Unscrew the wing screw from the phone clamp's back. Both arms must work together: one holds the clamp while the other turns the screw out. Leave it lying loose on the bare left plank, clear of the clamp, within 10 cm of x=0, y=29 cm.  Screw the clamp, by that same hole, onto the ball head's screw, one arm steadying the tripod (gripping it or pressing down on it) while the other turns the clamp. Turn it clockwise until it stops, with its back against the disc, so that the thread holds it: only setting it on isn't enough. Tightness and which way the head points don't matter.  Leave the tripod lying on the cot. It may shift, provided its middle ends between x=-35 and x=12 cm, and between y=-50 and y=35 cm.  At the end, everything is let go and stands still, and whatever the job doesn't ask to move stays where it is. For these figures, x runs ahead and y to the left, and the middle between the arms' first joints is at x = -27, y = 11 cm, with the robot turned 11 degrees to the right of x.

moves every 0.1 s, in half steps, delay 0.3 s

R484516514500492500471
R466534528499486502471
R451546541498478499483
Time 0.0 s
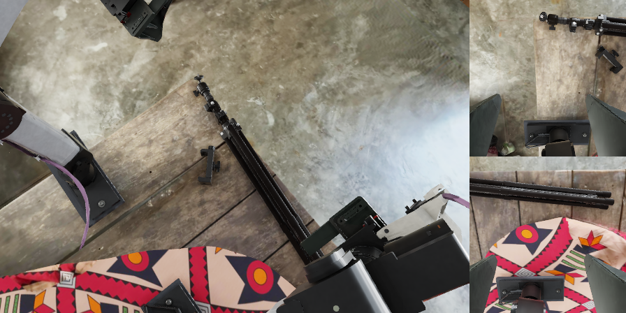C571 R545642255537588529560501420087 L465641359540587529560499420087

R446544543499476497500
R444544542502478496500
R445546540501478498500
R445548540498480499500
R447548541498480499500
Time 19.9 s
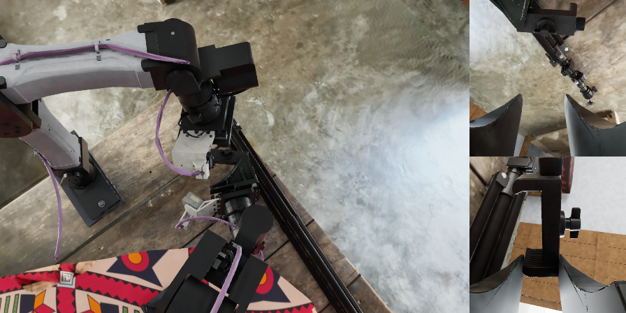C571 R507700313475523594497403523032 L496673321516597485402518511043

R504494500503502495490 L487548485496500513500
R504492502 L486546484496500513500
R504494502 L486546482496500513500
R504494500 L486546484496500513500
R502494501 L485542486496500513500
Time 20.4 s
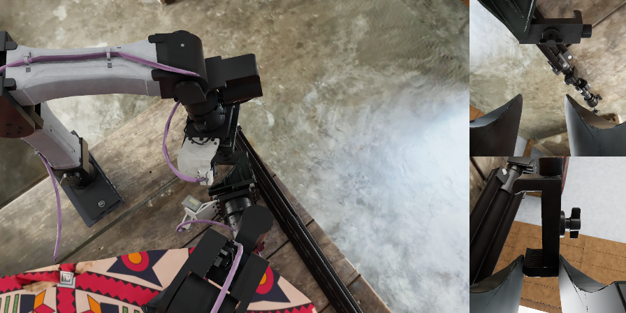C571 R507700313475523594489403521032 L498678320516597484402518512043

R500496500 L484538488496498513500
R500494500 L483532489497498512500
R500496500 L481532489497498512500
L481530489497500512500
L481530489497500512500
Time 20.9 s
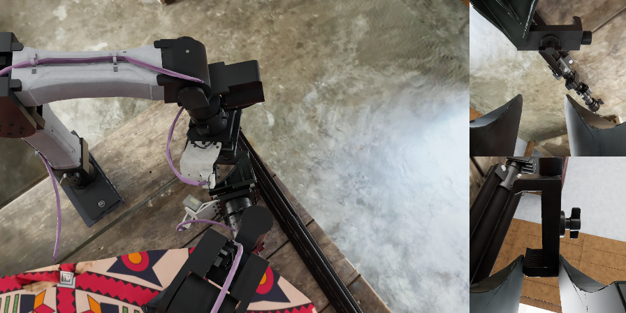C571 R508700313477523594488403521032 L499680319516597484402518512043

L486522491497500510500
L491514496498500508500
L495508497
L496504498
hold
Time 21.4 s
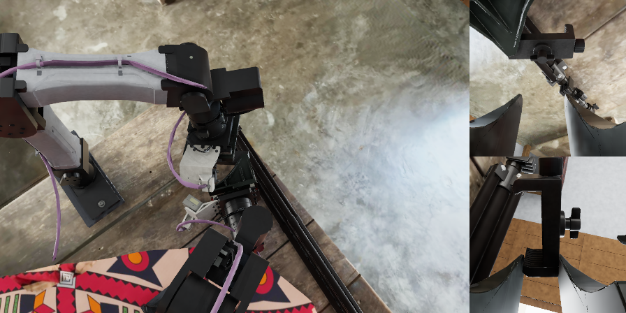C571 R508700313477523595488403521032 L497683318512598483402514512043

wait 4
L500506500500498500500
L504510497
L504512497498498499500
L506512496
L508514497497498496500
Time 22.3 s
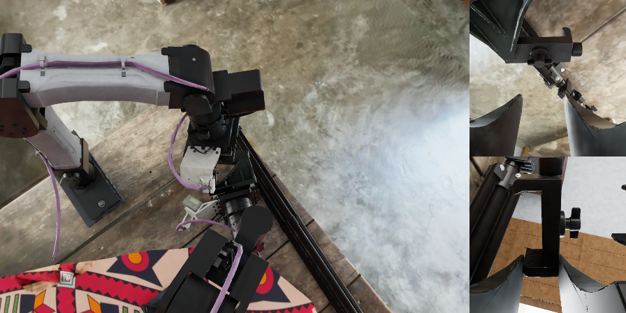C571 R508700313477523595488403520032 L497684318510598482401513512043

L508512497
L509512495497498496500
L509514495
L507514495497498496500
L507514495
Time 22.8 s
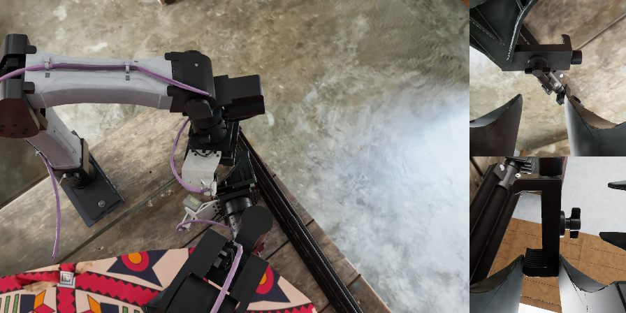C571 R508700313477523595488403520032 L497687317511598481401513511043

L509514495497498496500
L509512495
L508514497497498496500
L507514495
L506512496
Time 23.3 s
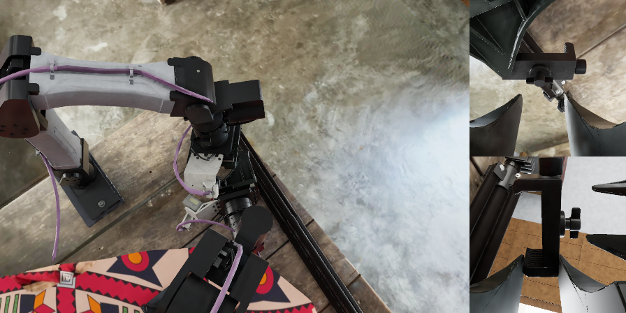C571 R508700313477523595488403520032 L498690316512597480402514510043

L506512496
L508514497
L508514497
L506514496
L509514495
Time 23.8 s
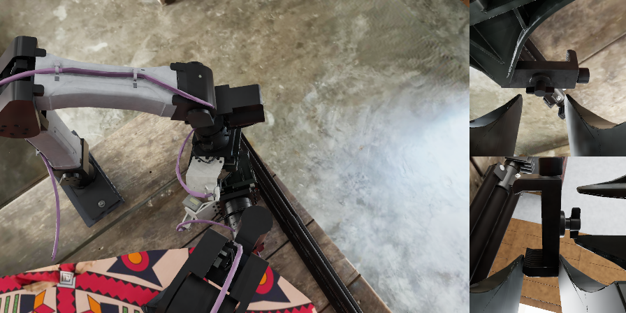C571 R508700313477523595488403520032 L498693315513597479402515509043

L508512497
L505508498
L504504500
L506500501
L506498501
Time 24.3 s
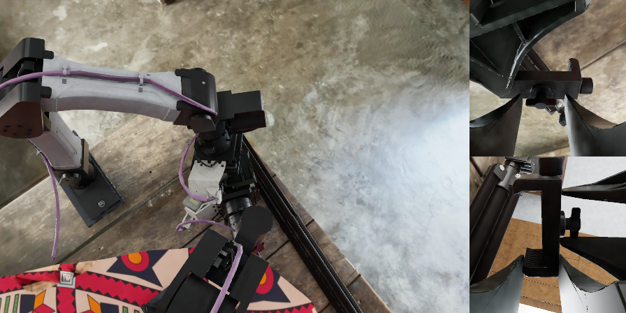C571 R508700313477523595488403520032 L499696314513597479402515509043

L506498501
L506498501
L504498500
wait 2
L502500501501500498460
L502500501501500498460
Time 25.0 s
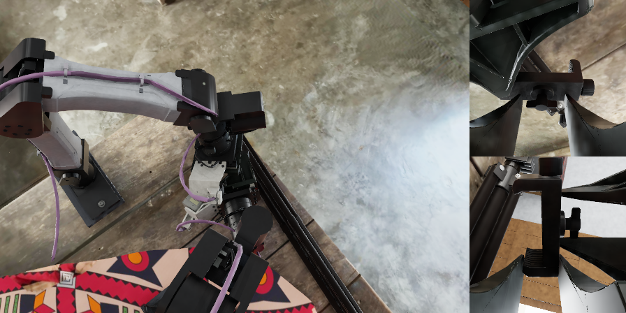C571 R508700313477523595488403520032 L499697314513597479402515509043

L500500500500500500473
L500500500500500500473
L500500500500500500473
L500500500493460510490
L500500500487418518490
L502498501481384526490
L502496501479366530490
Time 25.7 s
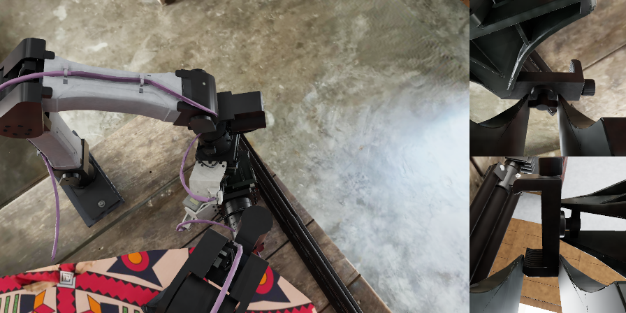C571 R508700313477523595488403521032 L499697314514597479401515507027

R501496503 L502492501478358532490
R501496503 L500490500477354533490
R501496503 L503490499475352532490
R501496503 L504490502475350532490
L503488504475350532490
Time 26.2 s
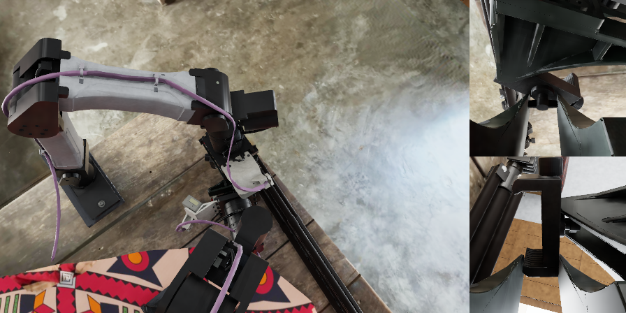C571 R507700313477523594488403521032 L499697314513597480424497436027

L504488502475350532490
R501498503 L504490502475350532490
R503498504 L505492503477350533490
R503498504 L505494503476352535490
L505494503476352535490
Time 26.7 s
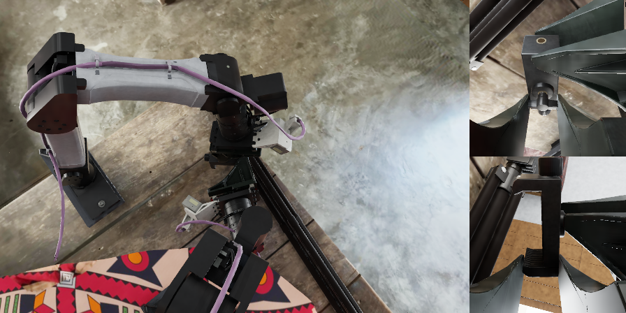C571 R507700313476523594488403521032 L499696313513597478496479402027

L503496499481392526490
L501498498488434516490
L497490501494466508490
L494484504496482505490
L494482504496490503490
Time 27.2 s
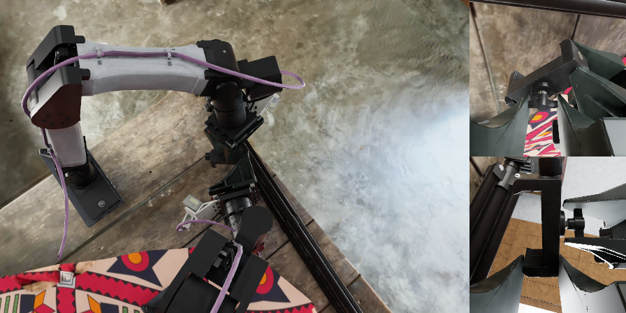C571 R508700313477523595488403520032 L500696313513597478571475434027

L496478505497494501490
L497472505
L501470507
R504500500 L505466509
R507500499 L508462511499498493490
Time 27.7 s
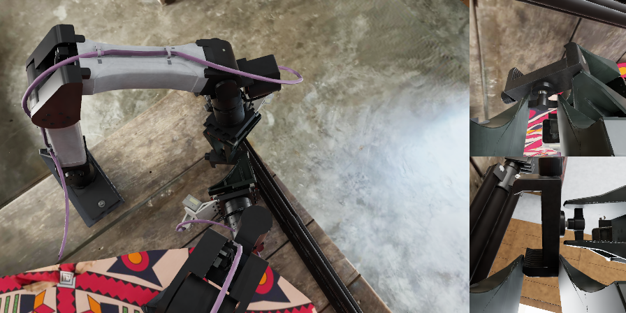C571 R507700313476523594488403520032 L499696313512597478578477442027

R507502499 L508464511499498493490
R507502499 L508466511499498493490
R505502498 L509470513502498492490
L512472517504498493490
R499502497 L512472517504498491490
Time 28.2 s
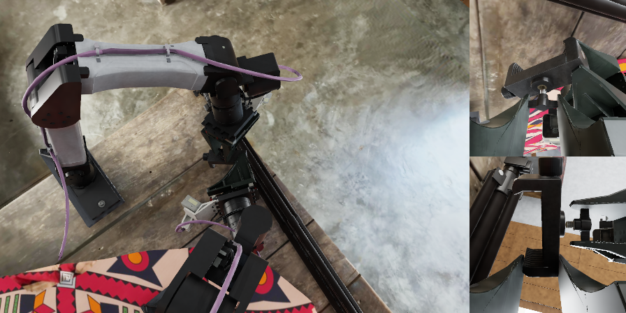C571 R507699313476522594488403520032 L498694313510597476579478443027

R496502498 L514472518504498491490
R496502498 L510478516504498493490
R496502498 L505482512503498495490
L502488505
R496502498 L501494503
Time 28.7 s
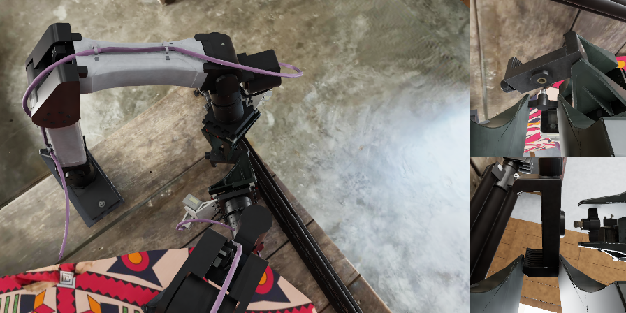C571 R508699313477523595487403520032 L499692314511596476579476443027

hold
hold
hold
hold
hold
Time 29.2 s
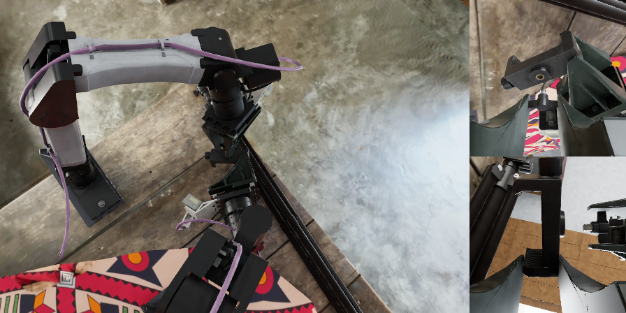C571 R508699313477523595487403520032 L499690314514596476579475444027

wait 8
L484490514
L471480528
L456478545510504494490
L447482554518510486490
L451496536515512492490
R500500500490510539490 L447514541521514493490
R500500500479518579490 L441530547527516491490
R502498501474526608490 L426534555532518489490
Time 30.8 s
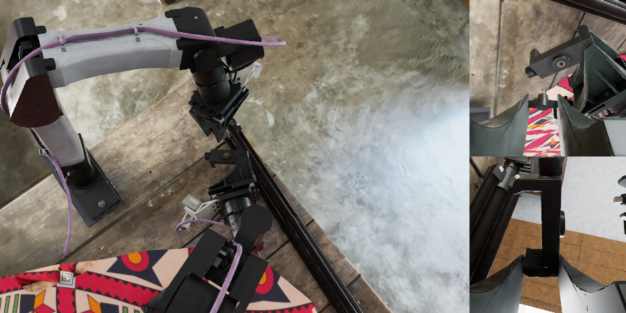C571 R507700313477523595488403520032 L493684322519596482578473443027

R503496504472530622490 L424530561536518486490
R505496509471530628490 L426534562537520487490
R505490512471532633490 L425540559537522489490
R504490511470532634490 L425548557536522491490
R505488509470532634490 L426552555536522491490
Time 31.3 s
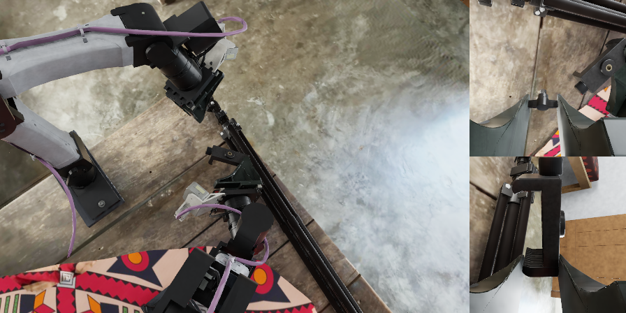C571 R506701312476525594539414533032 L483684334534594500570475433027

R503488508470532634490 L431560551536524491490
R500486509472532635490 L433566545533524492490
R500488509469530636490 L441578534531526491490
R498496508468530638490 L451588523529528490490
R499500506476520600490 L464600505525528490490
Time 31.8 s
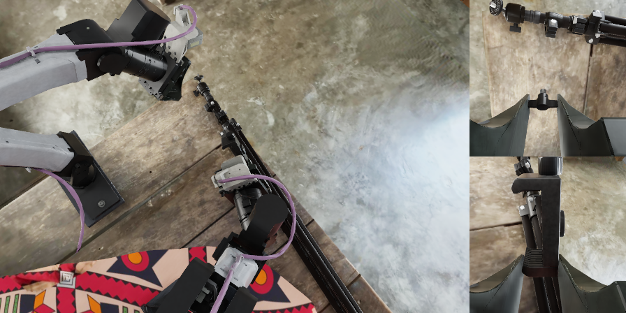C571 R507700312476524594593479529032 L471689350549583525562486423027

R497500505485512562490 L475606492520528492490
R503494508495504529490 L484588479506524496490
R508496511498502513490 L490584471496518503490
R512498512 L501578471492514503490
R513500511 L498584468488510505490
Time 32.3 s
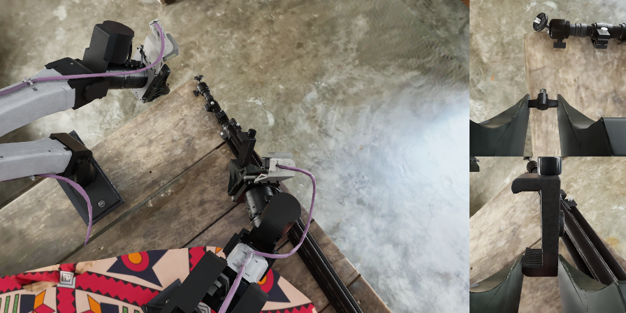C571 R505700312475523594589544513032 L463702359561568541555501416027

R510500507 L495580464486508506490
R507500504 L495570464487508505490
R505498504 L495562464487506505490
L495558464487506505490
L495554464488506503490
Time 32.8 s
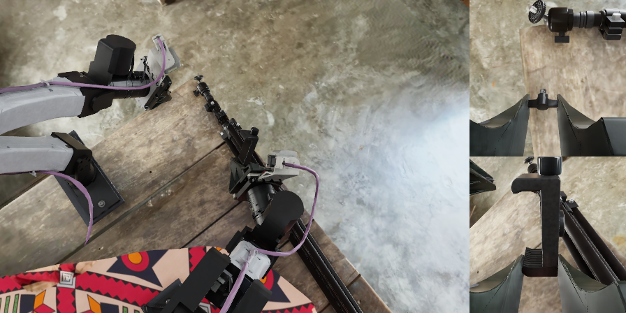C571 R506699313475522594587548512032 L463711360563567540552503414027

L495552464488506505490
L494552462487506505490
L496550462487506505490
L494546462488506505490
L494540462488506505490
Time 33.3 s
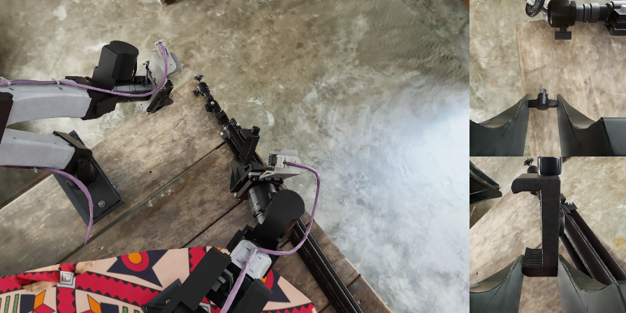C571 R507699313475522594587547512032 L463716360563567540551503414027

L493536463489506504490
L494534466489506504490
L492534465488506505490
L492534465487504505490
L496526471489504504490
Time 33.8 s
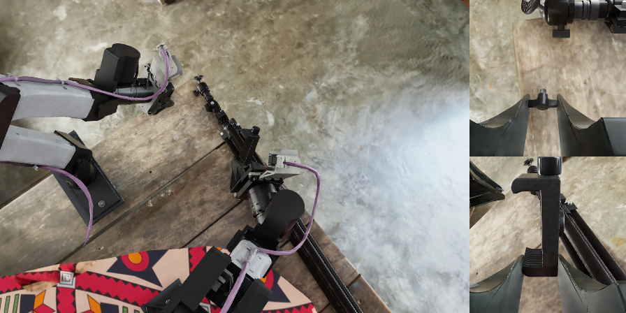C571 R507699313475522594587547512032 L464718360563567540551503414027

L500514482493504501490
L503506490
L503502495
L502500496
hold
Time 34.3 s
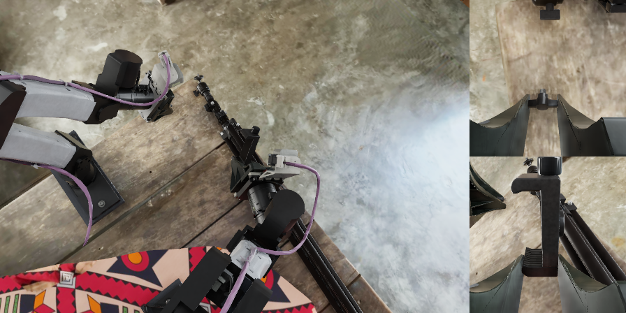C571 R507699313475522594587547512032 L462722356562570536549501413027

hold
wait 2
L500498500500498500523
L500500500500500500523
L499500502502500501520
hold
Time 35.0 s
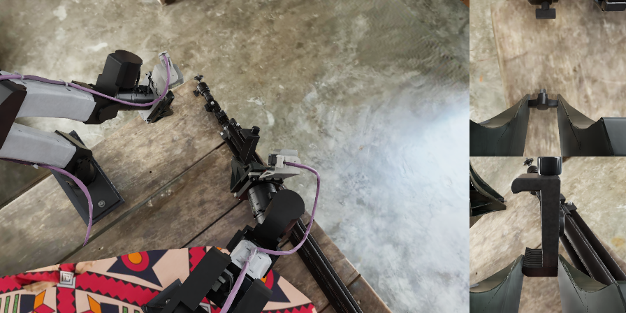C571 R507699313475522594587547512032 L463722355562570534549499413028

hold
hold
hold
L496486500499498497500
L494470499495496496500
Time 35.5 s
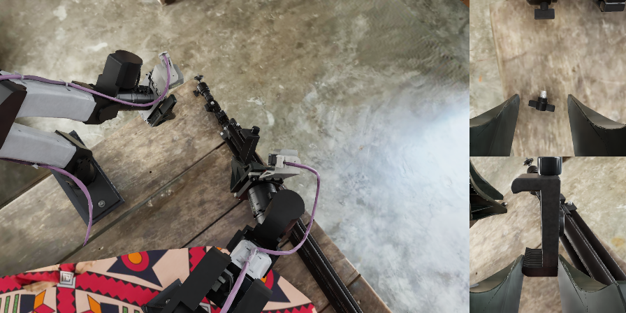C571 R507699313475522594587547512032 L463722355563570534549499413049

R494502504491496500490 L496454500485492486500
R487502509483490498490 L501440507476488475500
R480490517479482492490 L510426516474486467500
R475470528481476484490 L517418515474486463500
R473462533484472479490 L519418507470486461500
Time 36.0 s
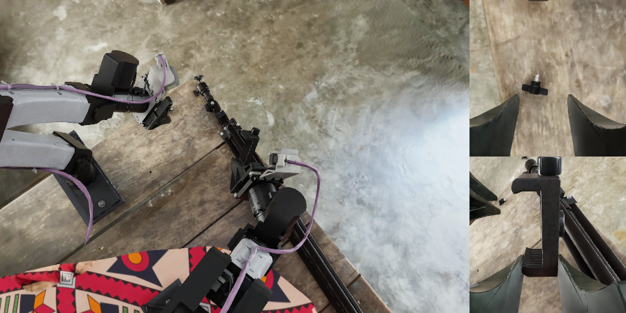C571 R506702313474528592585551509032 L460721351561573530551493414049

R474464534484470479490 L517418502468486460500
R477470533484470479490 L518422495468486460500
R476476535483470480490 L519424489470486461500
R475490532477470482490 L519434478467486462500
R473502529471470486490 L520442472467486462500
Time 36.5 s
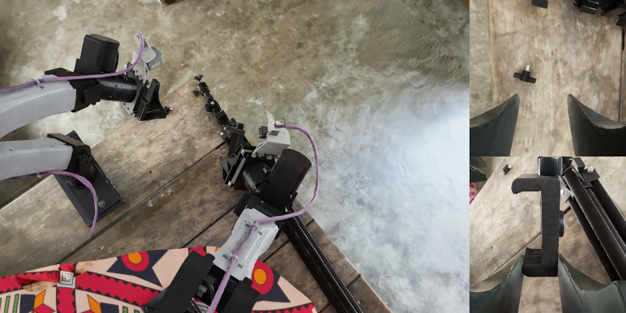C571 R500701315459550577583555509032 L459711350570568521557465426049

R474502530473470487490 L518456482452472466500
R473500532476470486490 L511472487433458469500
R484500523488480488490 L504488491417448475500
R494502517498488490490 L503492495409444476500
R499502506501494494490 L517484470434460481500
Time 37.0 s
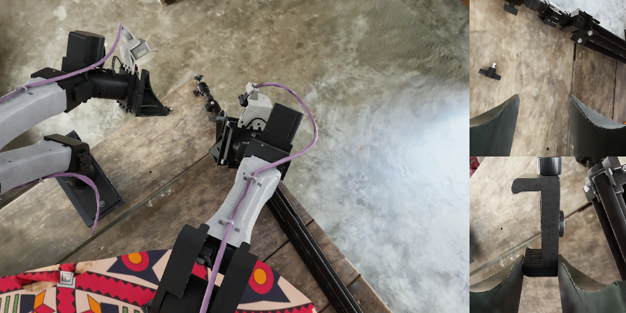C571 R493699320448568552583554512032 L462702346581556517555438444049

R498502504 L530474448460476487500
R495502502 L532472449479486492500
R493502501 L532474449487488496500
R493502501 L532484442486488502500
R496500500 L525490452488488503500
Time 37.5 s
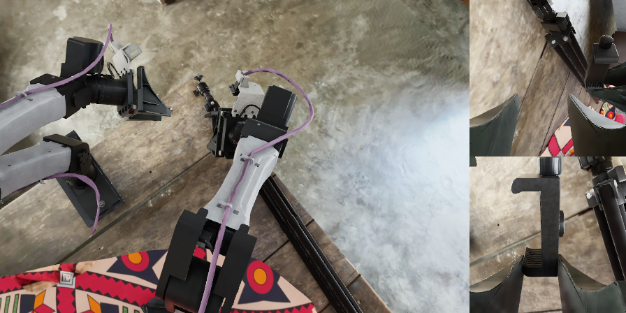C571 R493699322449572547585550516032 L465699340583553515555418484049

L533496465489484504500
L536504471488482505500
L536506477491482505500
L530502506494480504500
L526498524496480503500
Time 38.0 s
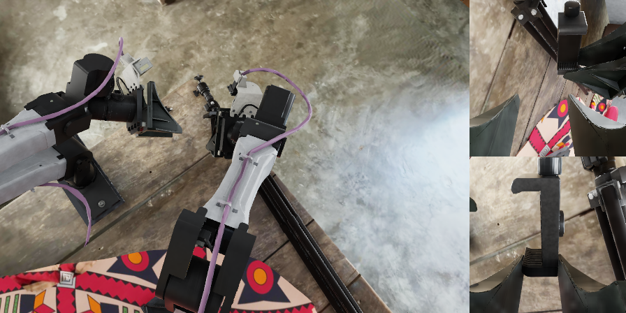C571 R492699322448572546585550517032 L473694326585551512553417484049

L524500529499484502500
L523492527500488500500
L520486523503492499500
L521482521504494497500
L523474520505496494500
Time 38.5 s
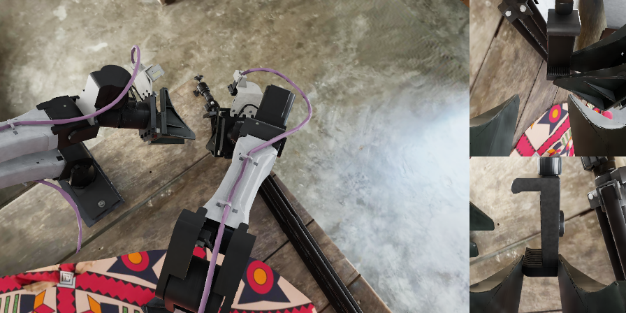C571 R492699322448572546585550517032 L479695325584552514554417489049

L525470521505496494500
L525468521505496494500
L522466519505496494500
L518468518505496494500
L516470517505496494500
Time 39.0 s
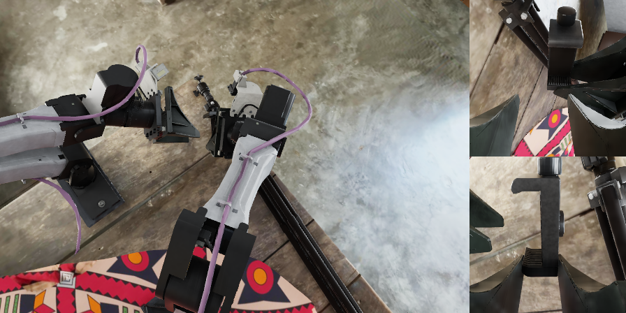C571 R492699322448572546585550517032 L481696326583553515555417490049

L514470516507496495500
L514470516507496495500
L514470516505496494500
L512476512504496495500
L505488507
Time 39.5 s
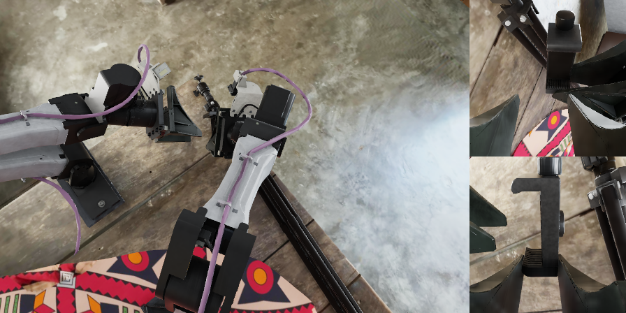C571 R492699322448572546585550517032 L482696327583553515555417490049

L503494504
hold
hold
hold
hold
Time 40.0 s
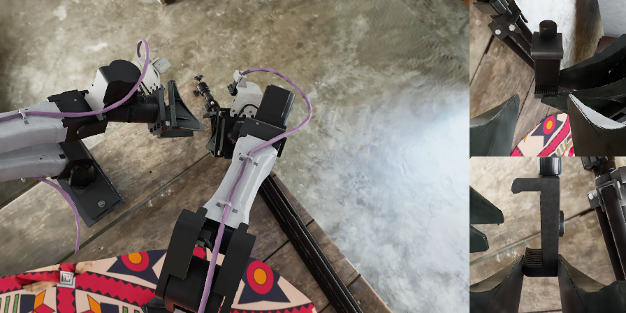C571 R492699322448572546585550517032 L484693328584551518553416489049

hold
L504504500
L509506500
L511508501
L510510503
L510514503
L510510503
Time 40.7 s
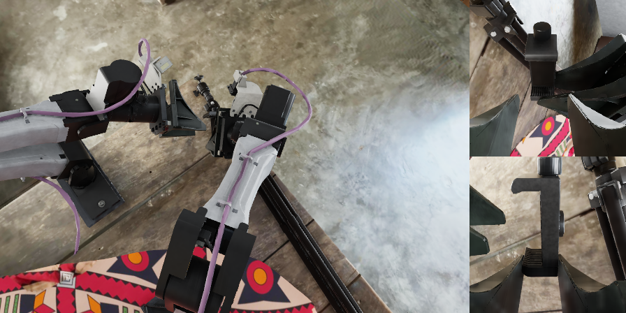C571 R492699322448572546585550517032 L485692328585550518553416488049

L511512501500498500500
L511514501
L506516501
L504520500499498502500
L506520501
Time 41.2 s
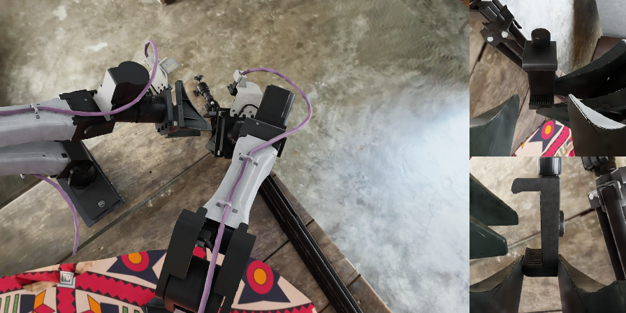C571 R492699322448572546585550517032 L488693329585550518552415488049

L503524499
L502528496
L504526497
L504526497
L503526499
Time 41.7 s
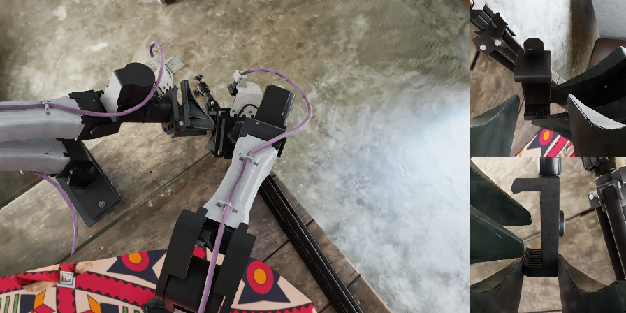C571 R492699322448572546585550517032 L491694330586548519551415487049

L504522500
L503520499
L504518500
L508516502
L507516504
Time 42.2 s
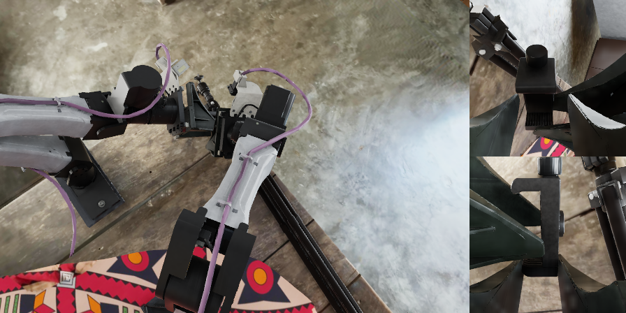C571 R492699322448572546585550517032 L493697330585549519551415487049

L504512502
L502504501
hold
hold
hold
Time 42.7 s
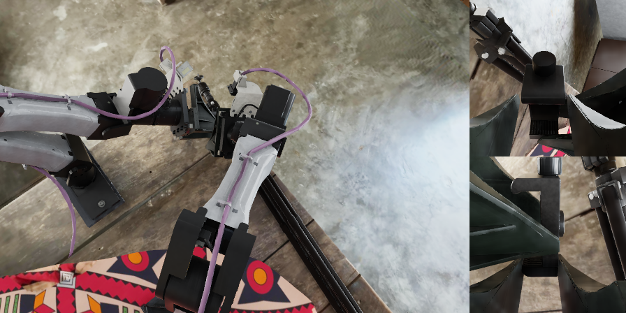C571 R492699322448572546585550517032 L495699330585550518552416488049

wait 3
L498502499502500501460
L498502499502500501460
L498502499502500501468
L497504501500500500470
L497504501500500500470
L497504501500500500470
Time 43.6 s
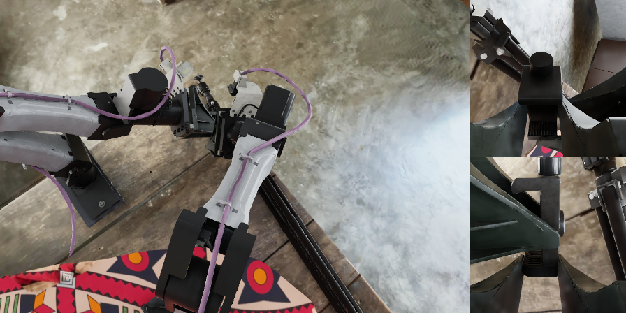C571 R492699322448572546585550517032 L495699330585550519552415488030

R500500500499500502521 L497504501
R500500500499500502521 L498504499
R500500500499500502519 L496504498
R501504498 L496506498
R501504498 L496506498
R501504498 L496506498
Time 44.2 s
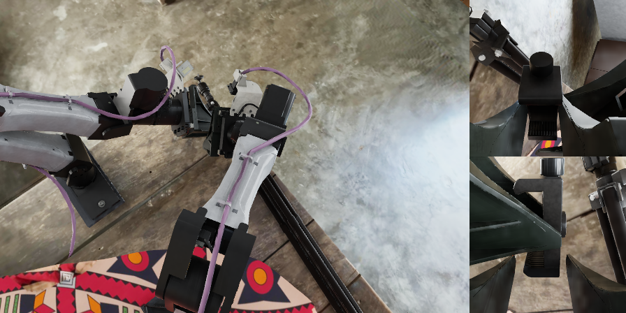C571 R492698323448572546585550518050 L495698330585549519551415488030

R501504498 L496506498
R512490488 L496506498
R523474480 L496506498
R533464478497492488500 L496504498
R542454483497484474500 L496504498
R548456488498476463500 L488498507495504506490
R555468487495474455500 L477494515488510510490
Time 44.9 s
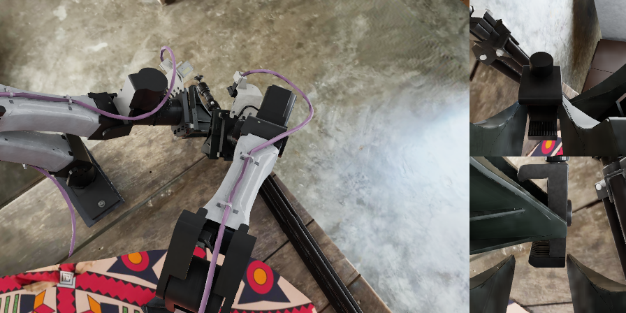C571 R492697319446573542583553515051 L495699330585549519552415488030

R560482487491472454500 L468472529483518512490
R565494485488472452500 L477436538482528505490
R570502489486470451500 L480416537482538500490
R571504492483470452500 L478416532483542498490
R572514495483468452500 L473422527483544498490
